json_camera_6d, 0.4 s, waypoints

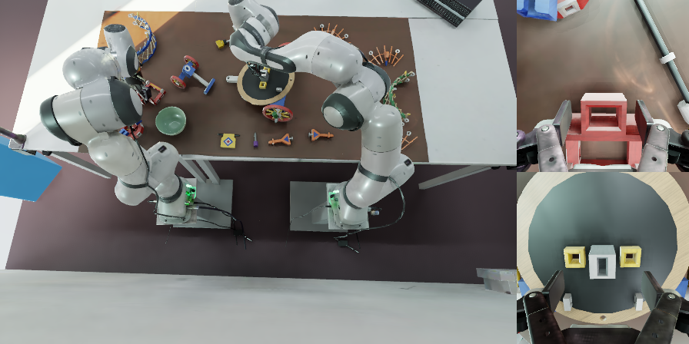R 13 -456 1155, 22 30 93, 22 -94 25, 80. L -539 -339 1218, -12 46 88, -85 -50 15, 66. Camera 1142, 0 -25 -97
{"right": {"position": [0.013, -0.456, 1.155], "rotation": [-0.949, -0.151, 0.278, 0.222, -0.943, 0.248], "gripper": 0.080}, "left": {"position": [-0.539, -0.339, 1.218], "rotation": [-0.506, 0.733, -0.455, -0.855, -0.497, 0.150], "gripper": 0.066}}

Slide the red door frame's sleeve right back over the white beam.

{"right": {"position": [0.013, -0.456, 1.155], "rotation": [-0.949, -0.151, 0.278, 0.222, -0.943, 0.248], "gripper": 0.079}, "left": {"position": [-0.539, -0.339, 1.218], "rotation": [-0.507, 0.732, -0.455, -0.854, -0.498, 0.150], "gripper": 0.062}}
